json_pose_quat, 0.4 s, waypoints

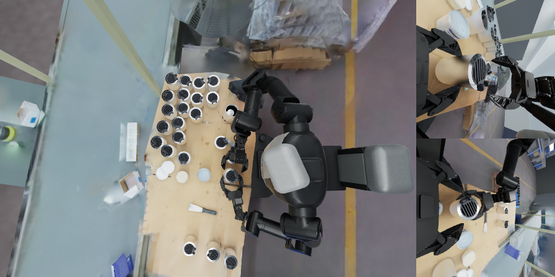R 229 24 252, 14 73 -67, 98 -19 -1, 92. L 237 37 166, 15 -94 -31, -99 -15 -1, 82. Camera 370 -29 1425, 0 -12 -99, -100 2 0
{"right": {"position": [0.229, 0.024, 0.252], "rotation": [0.259, -0.706, -0.582, -0.310], "gripper": 0.092}, "left": {"position": [0.237, 0.037, 0.166], "rotation": [0.380, 0.611, -0.530, 0.449], "gripper": 0.082}}

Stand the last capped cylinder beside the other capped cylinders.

{"left": {"position": [0.214, 0.037, 0.125], "rotation": [0.382, 0.613, -0.528, 0.447], "gripper": 0.068}}
